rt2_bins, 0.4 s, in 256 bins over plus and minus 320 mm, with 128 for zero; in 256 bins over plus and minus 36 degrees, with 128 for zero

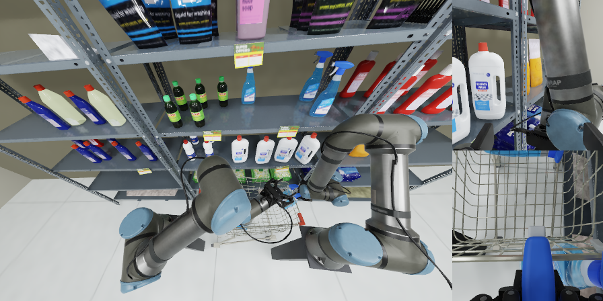R 326 -454 -506, -5 38 -92, 99 13 0, 29. L 248 -278 -189, 55 -83 -8, -83 -55 1, 87. Camera -81 -12 479, 65 11 -75, 9 -99 -7

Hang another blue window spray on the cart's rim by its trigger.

0 128 129 126 128 128 128 255 128 128 128 128 128 128 0
